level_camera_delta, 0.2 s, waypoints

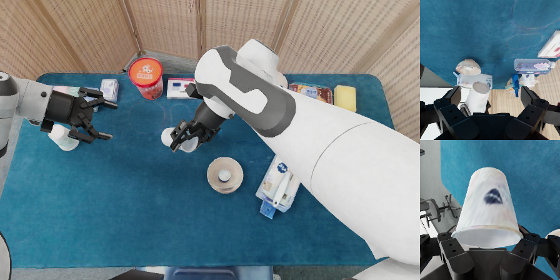R -65 652 229, -57 69 -44, 64 71 28, 66. L -266 635 299, 80 60 -1, 1 1 100, 85. Camera 854, 1 93 36, 100 -1 0

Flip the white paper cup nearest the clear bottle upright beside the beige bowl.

R500504483494508486499 L457515503500499501501
